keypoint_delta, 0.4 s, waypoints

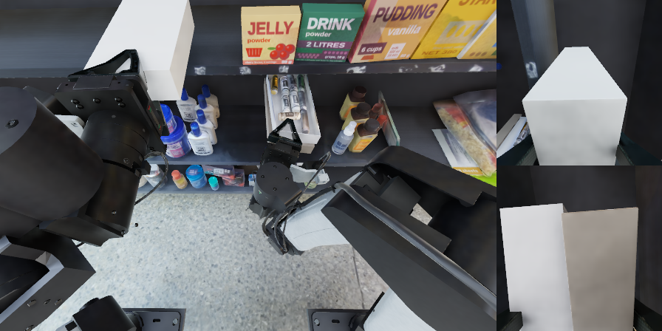R 85 380 323, 30 -4 95, -9 99 7, 60. L -139 173 240, -6 -2 100, -1 -100 -2, 44. Camera 541, 0 85 53, 100 0 0

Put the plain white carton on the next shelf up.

R460566498500511503505503497 L507513565514548502513460500
